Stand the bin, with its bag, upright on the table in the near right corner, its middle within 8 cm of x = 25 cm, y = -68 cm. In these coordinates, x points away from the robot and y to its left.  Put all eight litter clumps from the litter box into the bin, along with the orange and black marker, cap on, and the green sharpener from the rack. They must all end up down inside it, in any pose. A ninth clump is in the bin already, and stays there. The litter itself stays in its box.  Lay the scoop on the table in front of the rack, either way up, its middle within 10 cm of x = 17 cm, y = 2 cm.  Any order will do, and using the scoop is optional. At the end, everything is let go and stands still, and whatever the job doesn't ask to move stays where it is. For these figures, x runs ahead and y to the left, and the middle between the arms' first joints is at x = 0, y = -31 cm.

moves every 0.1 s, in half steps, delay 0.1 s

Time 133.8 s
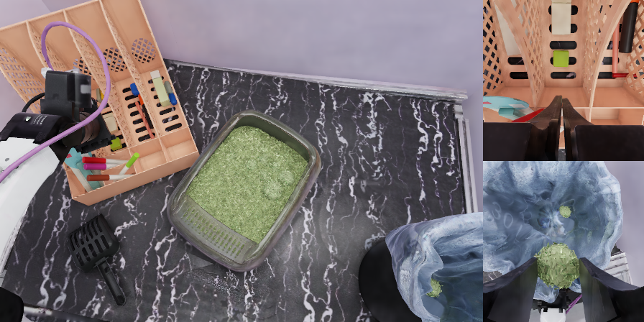C571 R597608230529580553590496457048 L421664319479585548592501540000

R471454506524486501490
R473454506524488501490
R473454506524490501490
R475454506524490501490
R477458505522492501490
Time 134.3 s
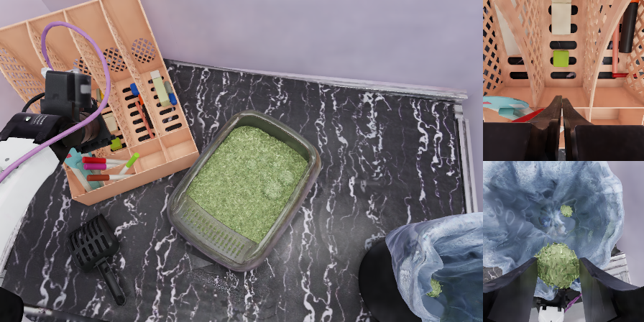C571 R595606230528578557591497460048 L421664319479585548592501540000

R483472507516492502490
R491490509508496503490
R499500510
R505502509
R507502509
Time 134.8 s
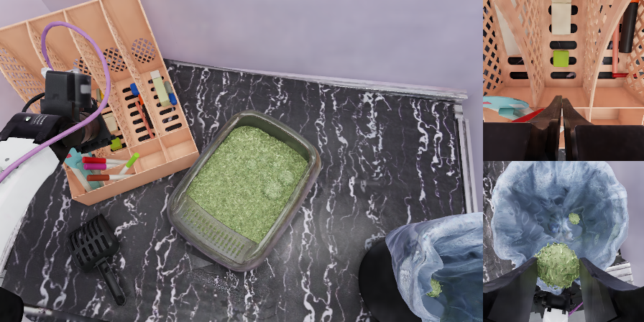C571 R592602230524574563593501463048 L421664319479585548592501540000

R507502507
R505500505
R504500501
hold
hold
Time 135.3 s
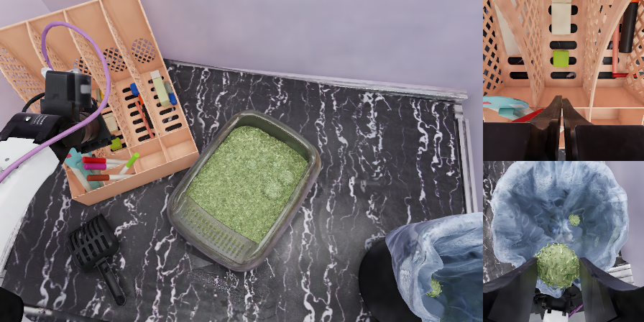C571 R593602231525573563593501463048 L421664319479585548592501540000

hold
hold
R499502496
R500502498
R500502498
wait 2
R503528522494498503490
R508556543488496504490
R512602557483496507490
R513630563481496507490
